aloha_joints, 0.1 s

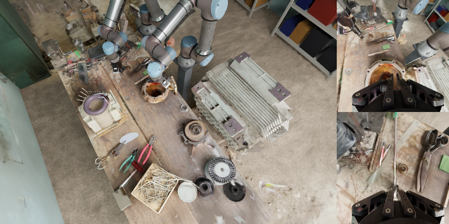R joints 102 -67 110 -125 -91 -11, 476 -17 18, -13 -5 -99, -40 92 0, 9. L joints 94 -89 111 -94 -106 -61, 380 335 172, -29 -29 -91, -90 40 16, 12. Camera 883 993 1314, -31 -33 -89, -74 67 1
[1.635, -1.545, 1.939, -1.632, -1.850, -1.060, 0.13, 1.781, -1.165, 1.925, -2.184, -1.594, -0.187, 0.10]

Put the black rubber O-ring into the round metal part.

[1.635, -1.545, 1.939, -1.632, -1.850, -1.060, 0.13, 1.782, -1.165, 1.925, -2.185, -1.594, -0.189, 0.00]
